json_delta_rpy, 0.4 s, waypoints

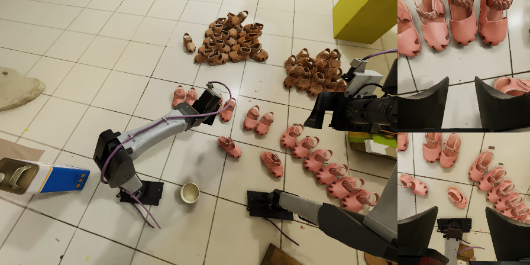R 267 -361 315, 46 -3 -89, -3 -100 2, 87. L 366 14 120, 59 -22 -77, -36 -93 -1, 46. Camera 57 4 728, 34 7 -94, 9 -100 -4

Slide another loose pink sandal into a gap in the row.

{"right": {"position": {"x": 0.1, "y": 0.0, "z": 0.2}, "rotation": {"roll": 0.0, "pitch": -0.1, "yaw": 0.0}}, "left": {"position": {"x": -51.6, "y": -23.6, "z": 3.5}, "rotation": {"roll": -0.1, "pitch": -0.3, "yaw": -3.3}, "grip": 0.60}}
